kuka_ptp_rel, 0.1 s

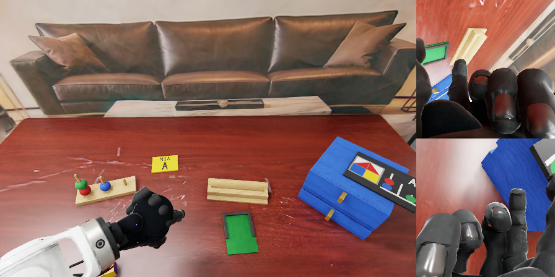R joints -35 -22 5 -40 62 28 47, 445 -517 135, 45 89 -3, 2 2 100, 25, tips -52 -139 167, -25 -167 161, -30 -151 102, -14 -149 95, -3 -130 70. L joints 102 -62 -76 -116 102 -28 0, 408 86 127, 22 -25 -94, 77 -55 33, 40, tips -33 131 203, -15 171 193, -1 133 118, 2 131 100, 14 126 83. Camera 165 -9 616, 73 1 -68, 1 -100 0

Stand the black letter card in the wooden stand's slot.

R: PTP_REL {A1 0.04, A2 -1.03, A3 -0.02, A4 1.64, A5 0.04, A6 0.01, A7 0.67}
R: GRIP(27.7)
L: GRIP(39.6)
